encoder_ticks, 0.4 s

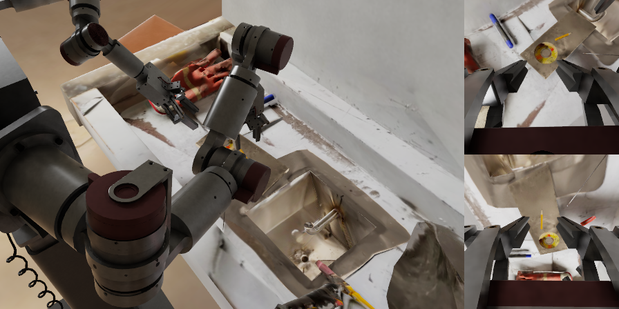R joints 165 -98 -87 -52 0 118 123, 458 -139 122, 10 6 -99, -98 18 -9, 47. L joints -1 82 18 -109 -43 70 -96, 400 30 113, 50 -33 -80, -58 -81 -3, 49. Camera -30 -725 957, 39 52 -76, 80 -60 0
3926,933,1057,1462,2047,3390,3447,47,2038,2976,2257,807,1556,2844,951,49

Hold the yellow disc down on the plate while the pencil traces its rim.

3929,933,1069,1454,2038,3400,3439,50,2038,2976,2257,807,1556,2844,951,50
